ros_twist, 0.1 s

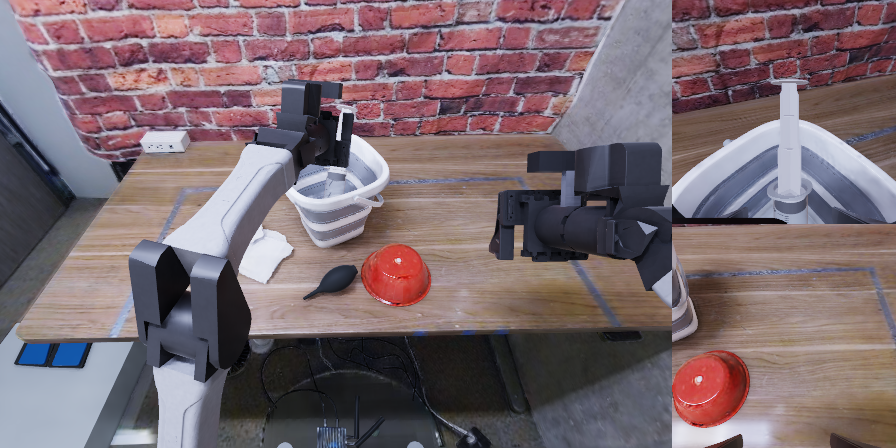R 337 -253 213, 73 0 -69, -2 -100 -2, 74. L 597 57 230, 86 -28 -42, -30 -95 2, 73. Camera 18 52 631, 68 -1 -73, -3 -100 -1

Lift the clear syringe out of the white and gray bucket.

right_twist: {linear: {x: 0.000, y: 0.000, z: 0.000}, angular: {x: 0.00, y: 0.00, z: 0.00}}
right_gripper: {position: 0.074}
left_twist: {linear: {x: 0.039, y: -0.023, z: -0.150}, angular: {x: 0.07, y: 0.21, z: 0.01}}
left_gripper: {position: 0.073}
